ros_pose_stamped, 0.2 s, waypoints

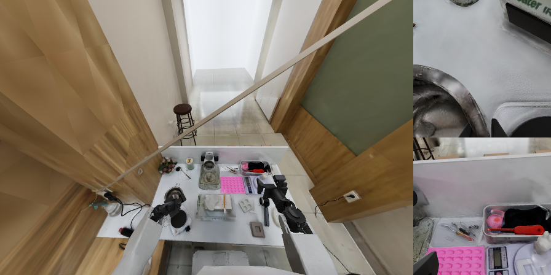R 447 -241 358, 92 2 -38, 1 -100 -3, 89. L 402 274 141, 48 -31 -82, -80 -54 -26, 13. Base. Camera 160 58 978, 71 3 -70, 0 -100 -4
right_pose: {position: {x: 0.4474, y: -0.2406, z: 0.3575}, orientation: {x: -0.831, y: 0.007, z: -0.557, w: 0.015}}
right_gripper: {position: 0.0890}
left_pose: {position: {x: 0.4022, y: 0.2740, z: 0.1409}, orientation: {x: 0.827, y: -0.479, z: 0.296, w: 0.013}}
left_gripper: {position: 0.0134}
base: {forward: 0.0000, left: 0.0000, turn_left: 0.000}

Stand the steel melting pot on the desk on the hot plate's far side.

right_pose: {position: {x: 0.4474, y: -0.2405, z: 0.3571}, orientation: {x: -0.831, y: 0.006, z: -0.557, w: 0.015}}
left_pose: {position: {x: 0.4748, y: 0.3165, z: 0.1025}, orientation: {x: 0.822, y: -0.482, z: 0.302, w: 0.008}}
left_gripper: {position: 0.0000}
base: {forward: 0.0000, left: 0.0000, turn_left: -0.001}
